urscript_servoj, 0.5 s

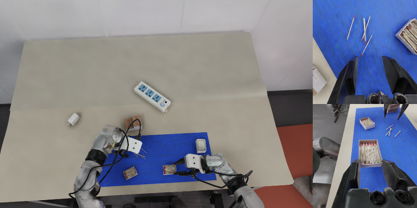R joints -42 -56 57 16 44 -13 61, 252 -66 51, -6 88 -47, 100 6 -1, 32. L joints -72 44 -72 44 -13 -7 -77, 323 122 31, -12 -30 -95, -94 34 1, 37. Camera 60 19 1020, 44 -1 -90, 0 -100 1
servoj([-0.7291, -0.9760, 0.9958, 0.2716, 0.7764, -0.2287, 1.0668]) # right
rq_move(156) # right
servoj([-1.2517, 0.7624, -1.2564, 0.7690, -0.2236, -0.1223, -1.3464]) # left
rq_move(141) # left

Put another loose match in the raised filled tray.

rq_move(158) # right
servoj([-1.2317, 0.7394, -1.2678, 0.7788, -0.2185, -0.1202, -1.3076]) # left
rq_move(138) # left
